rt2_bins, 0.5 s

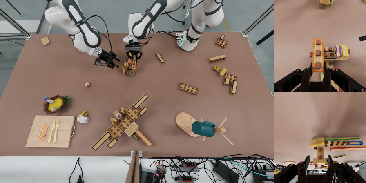R 279 -145 128, 5 71 -71, -100 8 1, 60. L 245 -11 106, 47 -4 -88, -8 -100 0, 32. Camera 827 28 939, -34 -2 -94, 0 100 -2

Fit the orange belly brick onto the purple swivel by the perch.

0 128 128 128 128 128 128 86 128 128 128 129 128 127 255
